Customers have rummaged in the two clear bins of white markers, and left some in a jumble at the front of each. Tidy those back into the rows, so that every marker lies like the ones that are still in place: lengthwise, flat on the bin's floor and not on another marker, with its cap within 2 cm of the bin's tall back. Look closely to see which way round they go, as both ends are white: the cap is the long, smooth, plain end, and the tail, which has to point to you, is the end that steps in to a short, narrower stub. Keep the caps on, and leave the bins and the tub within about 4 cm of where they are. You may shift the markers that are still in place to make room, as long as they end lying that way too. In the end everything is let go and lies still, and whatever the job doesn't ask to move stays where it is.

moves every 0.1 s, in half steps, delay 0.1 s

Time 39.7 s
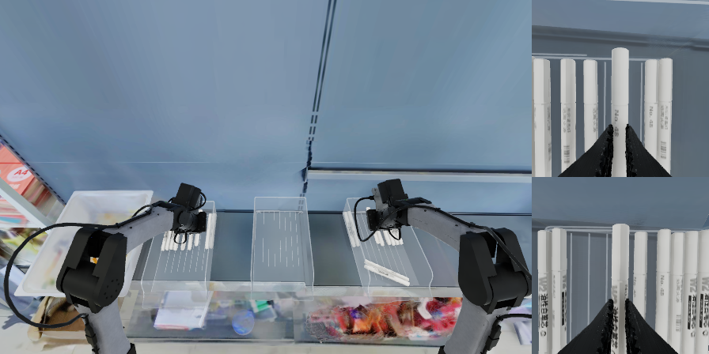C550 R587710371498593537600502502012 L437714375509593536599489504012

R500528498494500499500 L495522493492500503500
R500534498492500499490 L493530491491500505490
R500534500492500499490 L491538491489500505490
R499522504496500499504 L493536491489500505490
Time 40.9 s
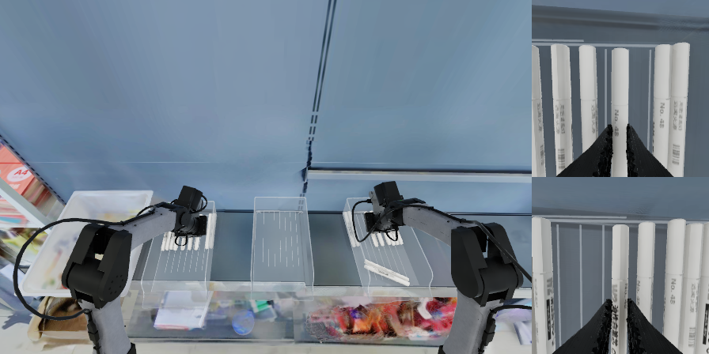C550 R587715371498595532600501502019 L437719373507595531600491504018

hold
hold
hold
hold
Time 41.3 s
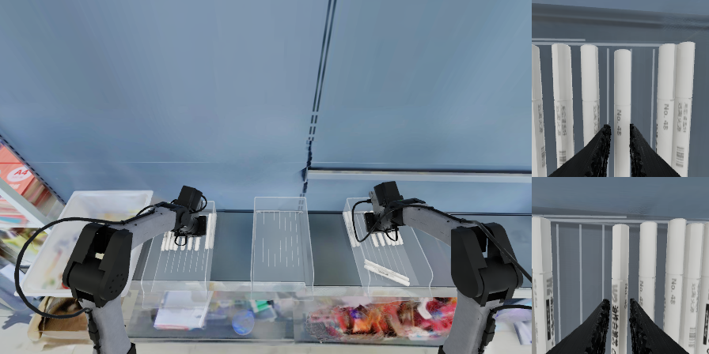C550 R587715371498595532600501502020 L436719373507595530600492504019

R497472506506500501500 L503472506508500497500
R496444512514498502500 L504444513515500496500
R496440483511488508500 L503426505515500496500
R494436453508476513500 L501408496514500498500
R493442449506474513500 L501414496514500498500
R497458435504472513500 L498418486512500500500
R497474423502470514500 L495426475508500501500
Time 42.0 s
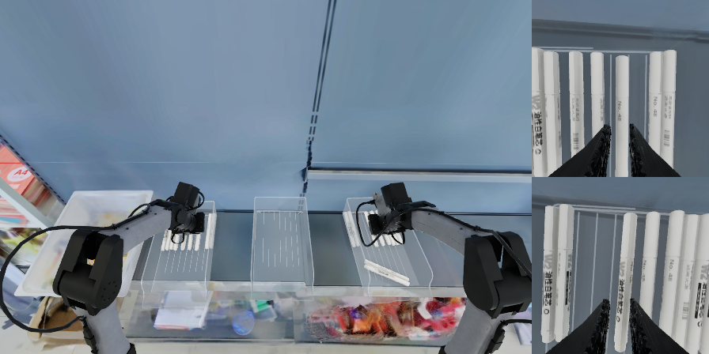C550 R586710366491594534599506509020 L436711372508594533600491503019

R495482402500466514500 L493424465508500503500
R493474436506474513500 L496436471508500503500
R490470472517446496500 L492434458508498503526
R491476493523420481500 L486436442503498505526
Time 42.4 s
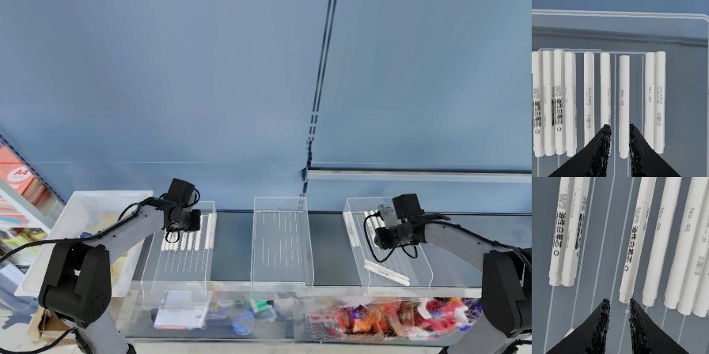C550 R587709353482594530597512521020 L435703370508593535600491503025

R495482495521426479500 L488446444503498505513
R497482495524414473500 L487446432503498506500
R499482496527402467500 L487454421501498506500
R499482496524418473500 L487468430499498506500
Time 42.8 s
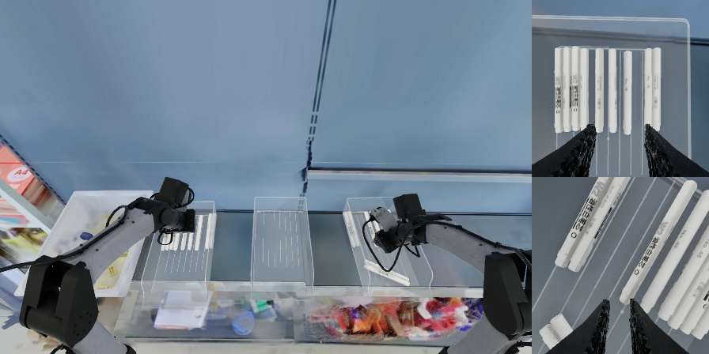C550 R588709353481594530584500554020 L433694364507593537600492503044

R496484467520436489500 L487468436499498506500
R495486445514454500500 L486474442501496506500
R495484435511464508500 L486480440499496506500
R493478451513470510500 L488480444
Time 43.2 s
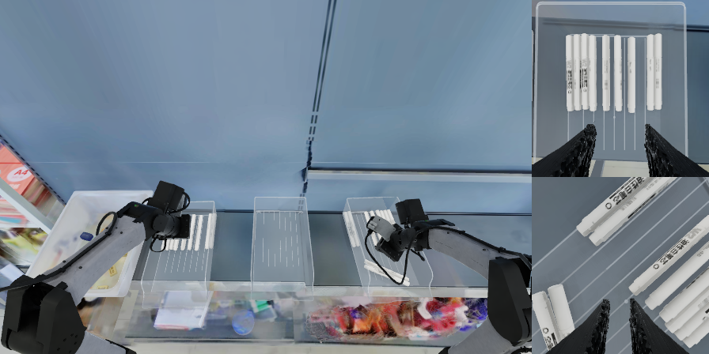C550 R589710346479594527565492576020 L432689356505593537600494502044

R491478462513476510500 L490482454
R490482468511478512500 L491490460
R492484473511478512500 L493494463
R491486477511480512500 L492494467
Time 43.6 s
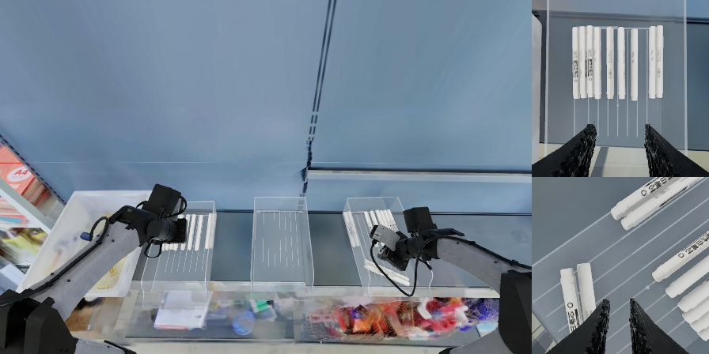C550 R590710340473593526557494582020 L430686351504593536600495503044

R491486477511480512500 L492492469
R491486479511482512500 L494492469504496503500
R491486481513482512500 L494492469503496505500
R491486481513482512500 L494494471503498505500
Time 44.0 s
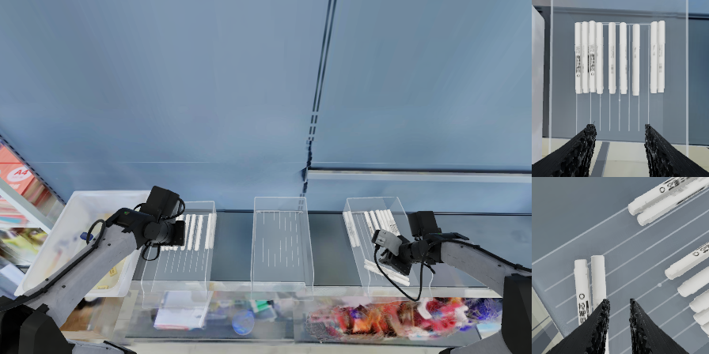C550 R590711337468592524552496585020 L430686349504593536600495503044

R492484487511486510500 L493496475
R491482495511488508500 L495498479
R492482497511492506500 L495498481
R492482497512492504500 L496498483
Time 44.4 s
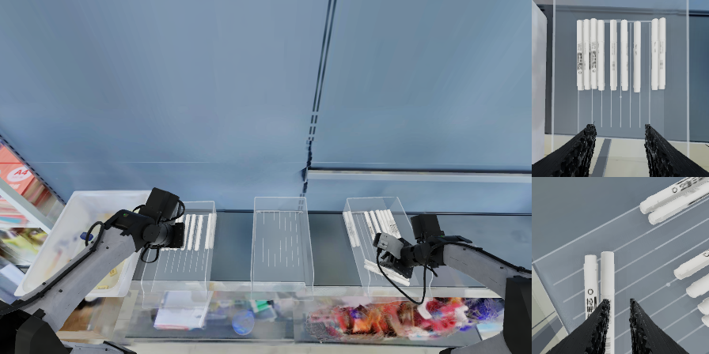C550 R590711335465591523549496587020 L430685348503593536600496503044

R494482497510494503500 L496498483
R494482497510494503500 L498496488
R494486499508496503500 L499496496
R496494499506498503500
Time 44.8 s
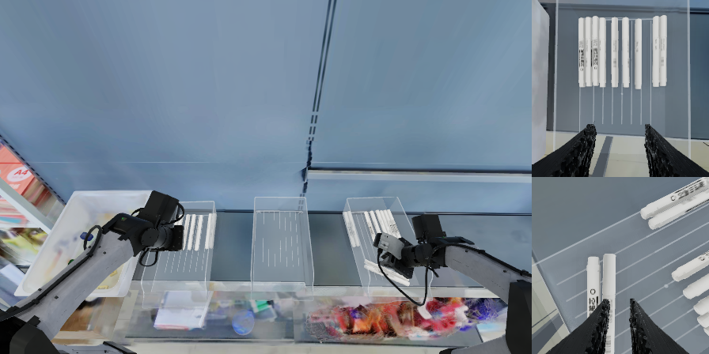C550 R589709335464589526547494588020 L429685346502593538600497503044

hold
hold
hold
hold
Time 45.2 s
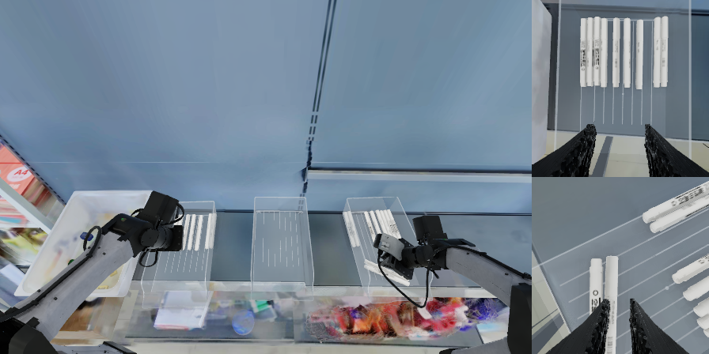C550 R589709335463589526546493588020 L429685346501593538600497504044

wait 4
R501512496494500501500
R501522492490500501500
R501528490486500500500
R500534488484500500500
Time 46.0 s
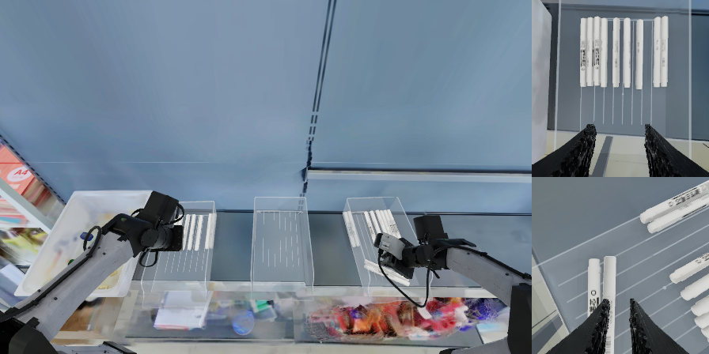C550 R589709335463589527547493588020 L429685346501593538600497504044

R500536488484500500500
R500532488486500500500
R499532490486502500500
R500534488484502500500
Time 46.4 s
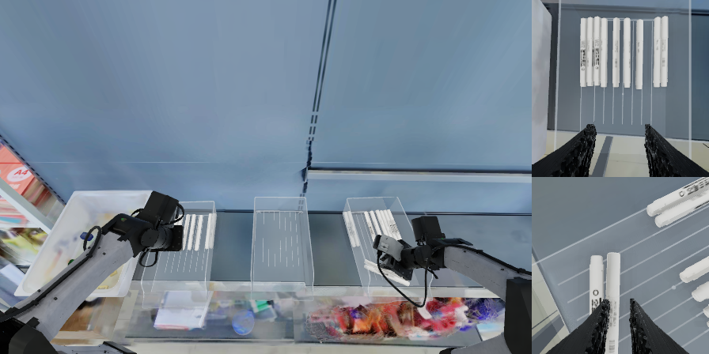C550 R589712334463590523547496588020 L429685346501593538600497504044

R500534488484502500500
R499528490488500500500
R499520492490500501500
R499518494492500501500
